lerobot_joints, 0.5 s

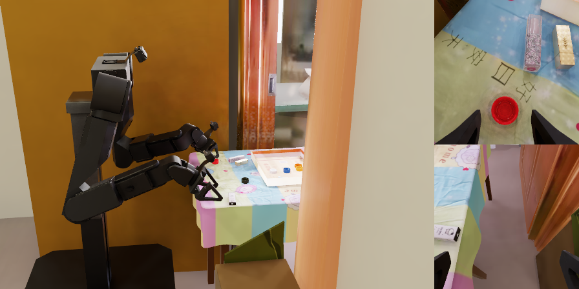R joints 18 11 -8 -128 -14 0 55, 332 -265 102, 83 1 -56, 1 -100 0, 99. L joints 1 -4 -22 108 -18 50 -75, 378 216 46, 58 35 -73, 51 -86 0, 47. Camera 150 -1693 791, 12 93 -34, 99 -13 0
{"right_j1.pos": 17.6, "right_j2.pos": 11.2, "right_j3.pos": -8.3, "right_j4.pos": -127.7, "right_j5.pos": -13.7, "right_j6.pos": -0.3, "right_j7.pos": 55.1, "right_grip.pos": 99, "left_j1.pos": 1.2, "left_j2.pos": -3.9, "left_j3.pos": -21.7, "left_j4.pos": 108.3, "left_j5.pos": -17.8, "left_j6.pos": 49.7, "left_j7.pos": -75.2, "left_grip.pos": 47}

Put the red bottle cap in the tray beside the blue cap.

{"right_j1.pos": 17.6, "right_j2.pos": 11.2, "right_j3.pos": -8.3, "right_j4.pos": -127.7, "right_j5.pos": -13.7, "right_j6.pos": -0.3, "right_j7.pos": 55.1, "right_grip.pos": 99, "left_j1.pos": 0.7, "left_j2.pos": -2.8, "left_j3.pos": -19.6, "left_j4.pos": 104.7, "left_j5.pos": -14.3, "left_j6.pos": 48.6, "left_j7.pos": -70.2, "left_grip.pos": 58}
